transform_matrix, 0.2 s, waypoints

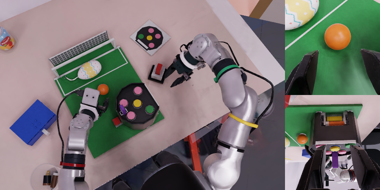R 310 -202 146, -1 59 -81, -100 0 2, 33. L 416 22 47, 55 -58 -59, -73 -69 0, 56. Camera 93 36 915, 27 -17 -95, -52 -85 0
right matrix: -0.009 -1.000 -0.013 0.310 -0.806 0.000 0.591 -0.202 -0.591 0.016 -0.806 0.146; gripper: 0.033
left matrix: 0.408 -0.725 0.554 0.416 -0.432 -0.688 -0.582 0.022 0.804 -0.002 -0.595 0.047; gripper: 0.056

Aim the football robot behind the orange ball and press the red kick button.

right matrix: -0.010 -1.000 -0.013 0.310 -0.806 0.000 0.591 -0.202 -0.591 0.016 -0.806 0.146; gripper: 0.034
left matrix: 0.410 -0.721 0.558 0.418 -0.418 -0.693 -0.588 0.022 0.811 0.008 -0.586 0.049; gripper: 0.058
